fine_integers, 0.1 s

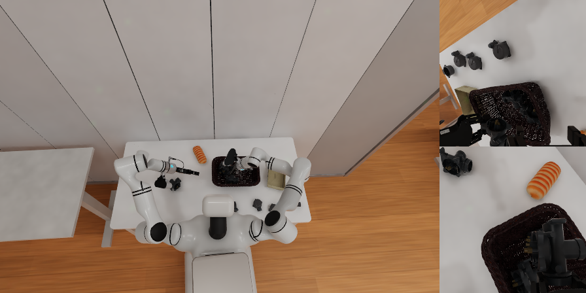R 408 -114 173, 29 24 -93, 86 -49 14, 35. L 367 117 235, 13 -66 -74, 38 72 -58, 62. Camera -190 -2 1444, 51 -3 -86, -5 -100 0
40786,-11358,17327,-25932,-15568,-5800,3495,36670,11689,23522,4688,26680,-9845,6160

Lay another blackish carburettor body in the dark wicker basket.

42319,-14539,16553,-26508,-15870,-5094,0,36851,13130,22744,4974,26848,-8650,6200
